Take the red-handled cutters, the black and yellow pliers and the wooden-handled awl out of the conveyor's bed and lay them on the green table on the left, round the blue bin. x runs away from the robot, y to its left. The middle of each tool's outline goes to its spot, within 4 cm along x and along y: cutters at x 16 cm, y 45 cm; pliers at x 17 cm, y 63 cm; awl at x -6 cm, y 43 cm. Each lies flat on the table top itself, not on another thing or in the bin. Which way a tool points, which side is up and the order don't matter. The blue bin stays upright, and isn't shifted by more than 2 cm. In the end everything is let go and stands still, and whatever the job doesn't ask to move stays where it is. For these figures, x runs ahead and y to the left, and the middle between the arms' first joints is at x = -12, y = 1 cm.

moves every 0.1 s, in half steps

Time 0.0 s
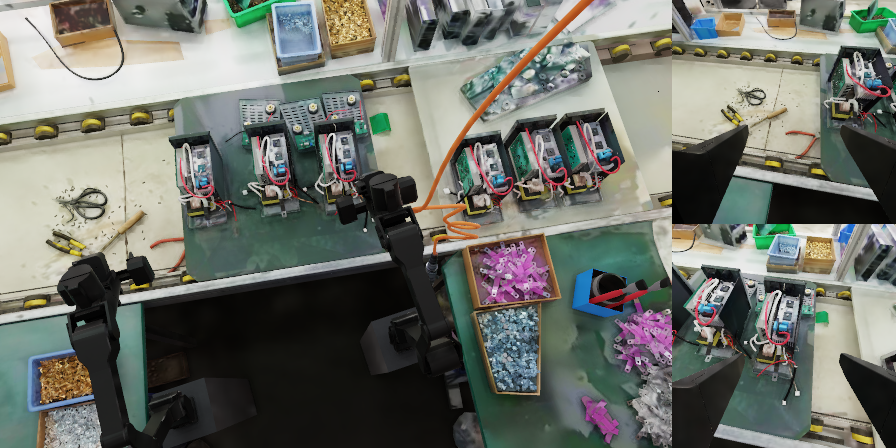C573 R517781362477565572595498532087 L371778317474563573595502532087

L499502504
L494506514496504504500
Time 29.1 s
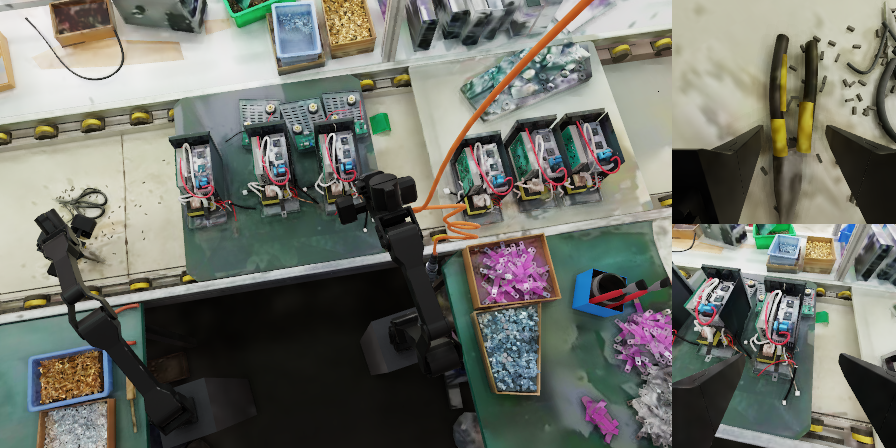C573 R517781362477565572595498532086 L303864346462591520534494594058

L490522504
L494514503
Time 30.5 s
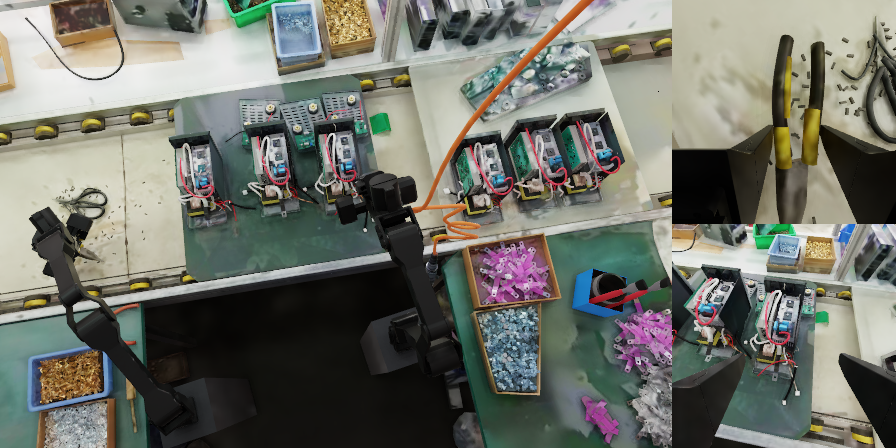C573 R517781362477565572595498532086 L303858345463591519533494594040

L500488500
L499494501
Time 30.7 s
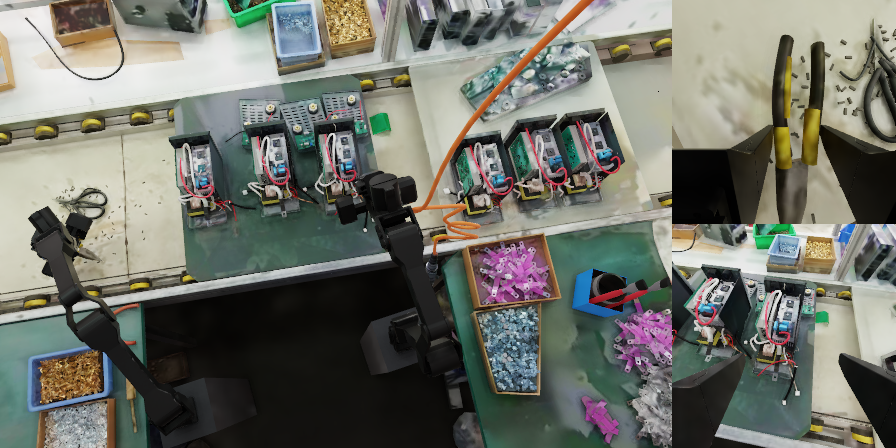C573 R517781362477565572595498532086 L303857345463591519533494594040

hold
L499496501
L499496501
hold
L499496501
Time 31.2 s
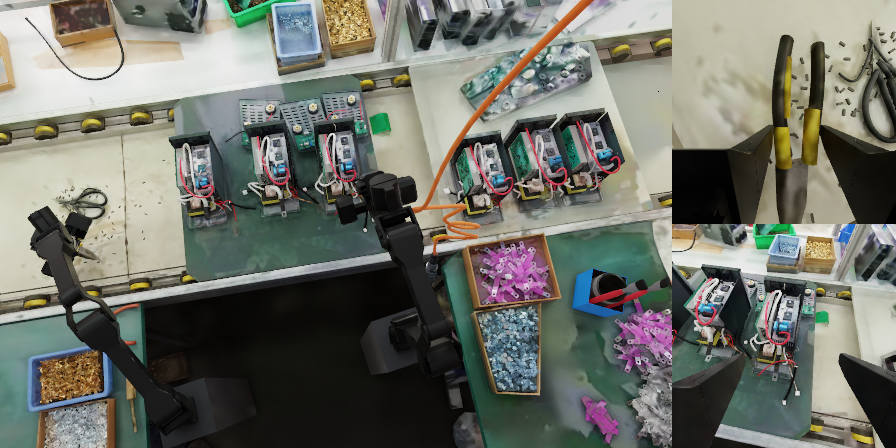C573 R517781362477565572595498532086 L303857345462591519533494594040

hold
hold
L489490472499490496490
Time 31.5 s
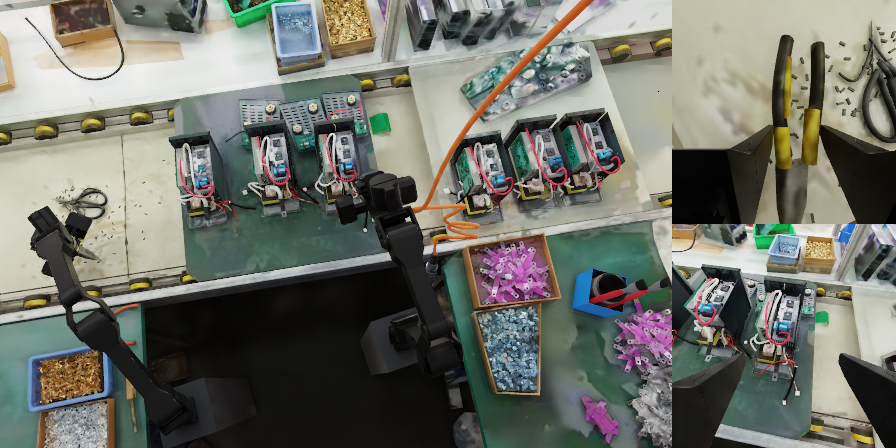C573 R517781362477565572595498532086 L303856344463591519532494594040

L462462395496466484490
L443428302495434474490
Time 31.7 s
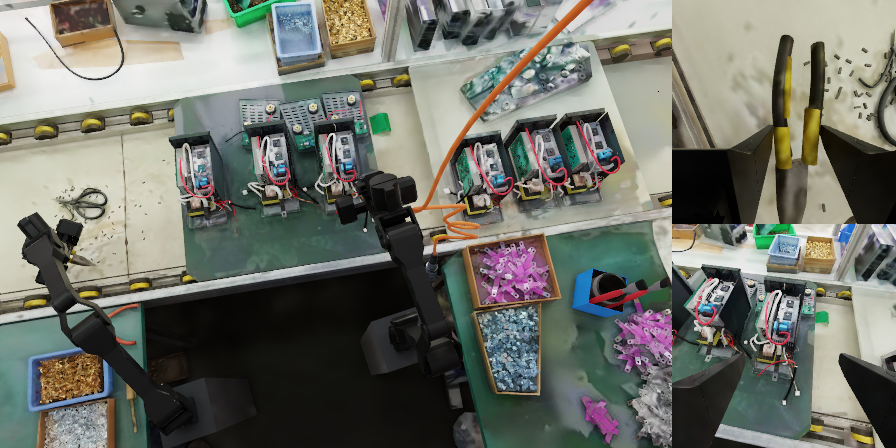C573 R517781362477565572595498532086 L299852332466593512518494598040

L451406236495410469490
L485404225495406469490
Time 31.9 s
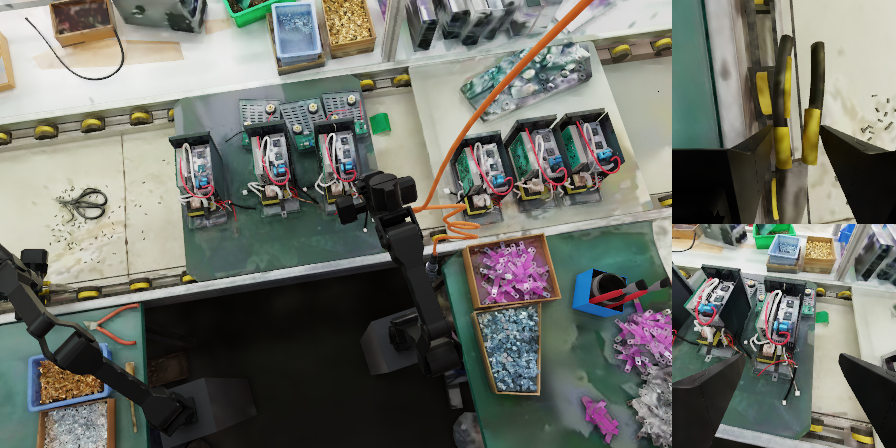C573 R517781362477565572595498532086 L293841304474596500484496599040

L519418266495420472490
L530448352496448482490
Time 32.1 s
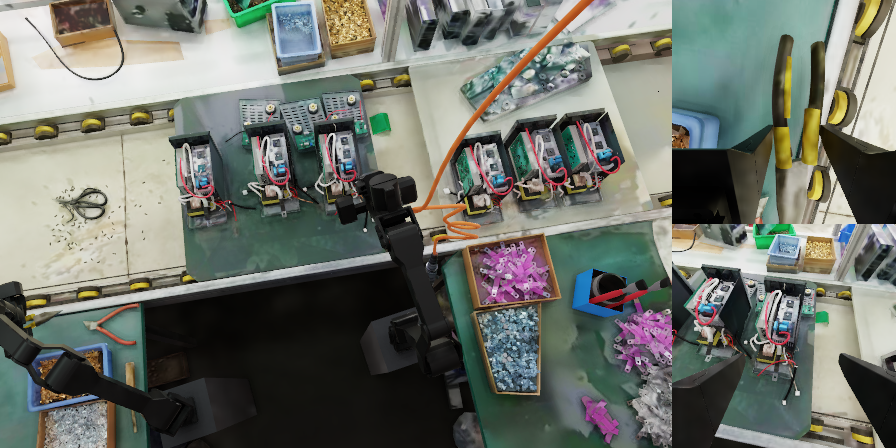C573 R517781362477565572595498532086 L295833282483598492459500591040

L518478441499478493490
L506496492
